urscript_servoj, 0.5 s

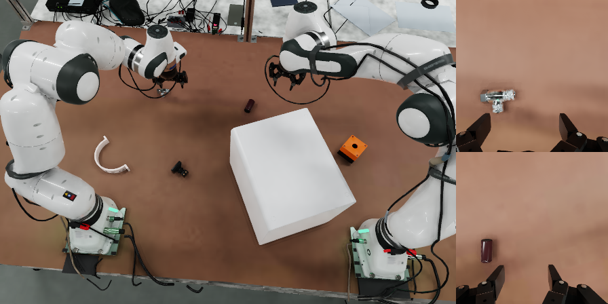R joints 25 25 11 -98 -4 121 52, 538 -148 187, 0 0 -100, -25 -97 0, 60. L joints -21 26 0 -118 9 149 -34, 584 327 71, 13 3 -99, 10 -99 -2, 88. Camera -229 21 1134, 43 3 -90, 8 -100 1
servoj([0.4405, 0.4305, 0.1854, -1.7070, -0.0713, 2.1166, 0.9041]) # right
rq_move(84) # right
servoj([-0.3717, 0.4534, 0.0044, -2.0654, 0.1626, 2.6058, -0.5848]) # left
rq_move(4) # left

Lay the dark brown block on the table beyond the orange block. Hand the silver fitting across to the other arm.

servoj([0.5192, 0.6075, 0.1747, -1.5425, -0.1120, 2.1313, 1.0161]) # right
rq_move(82) # right
servoj([-0.3061, 0.4167, 0.0142, -2.1145, 0.1265, 2.6358, -0.5487]) # left
